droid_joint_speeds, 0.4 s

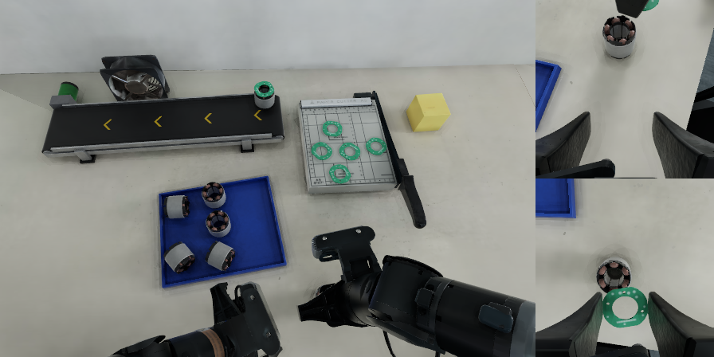R joints 56 83 -39 -7 44 51, 151 -112 54, 13 2 -99, 16 -99 0, 41. L joints -69 91 -24 -1 -8 2, 112 12 25, 20 -54 -82, -93 -36 0, 57. Camera 89 9 589, 46 -2 -89, -4 -100 0

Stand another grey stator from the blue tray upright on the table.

[-0.02, 0.25, -0.07, -0.02, -0.17, 0.01, 0.65, 0.00, 0.00, 0.00, 0.00, 0.00, 0.00, 0.42]
